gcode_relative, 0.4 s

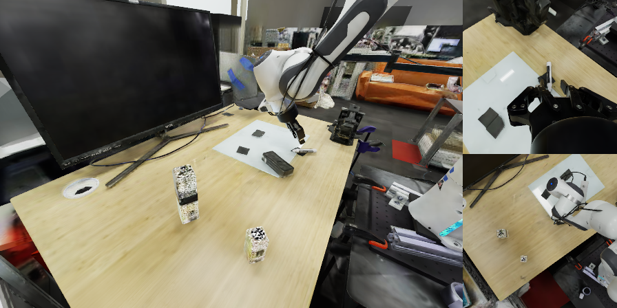R 437 -112 74, -43 -38 -82, -67 74 0, 47. Camera 316 594 424, 44 -71 -56, -83 -55 5

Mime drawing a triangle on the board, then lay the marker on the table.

G91 G1 X-26.1 Y-22.6 Z-21.5 A0.0 B0.0 C0.0 S48.1
